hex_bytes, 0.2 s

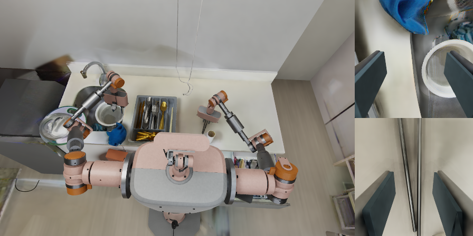R 223 1249 677, 4 99 14, 92 2 -39, 32. L -360 1164 704, -7 98 -16, -98 -4 19, 51. Camera 1293, 2 87 49, 100 -2 0

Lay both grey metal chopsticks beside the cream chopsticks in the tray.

7E580C8A07FD7F780496E8008008008008008005AC
